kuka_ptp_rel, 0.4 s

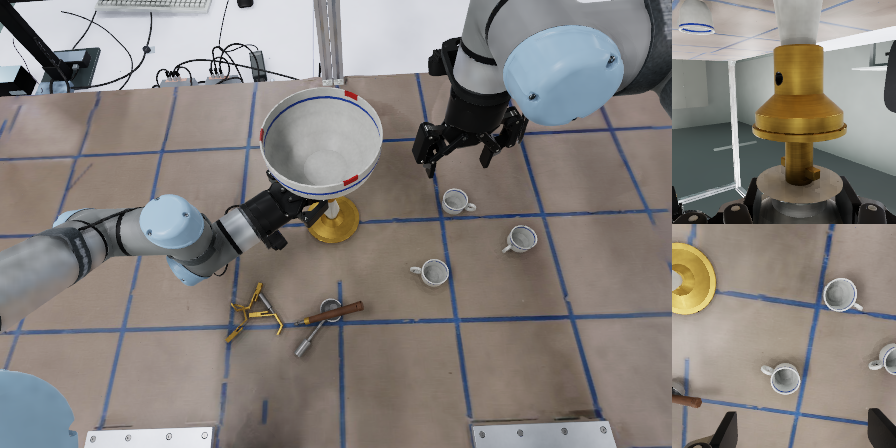R joints 94 -84 87 -87 -90 -5, 501 -212 292, -12 -1 -99, 15 -99 -1, 88. L joints -91 -108 -117 -135 -37 0, 563 6 205, 58 -81 0, 81 58 1, 54. Camera 170 -36 814, 42 4 -91, -3 -100 -5

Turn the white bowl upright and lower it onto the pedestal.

L: PTP_REL {A1 -0.06, A2 -1.46, A3 -0.30, A4 1.79, A5 -0.08, A6 0.01}
L: GRIP(14.7)
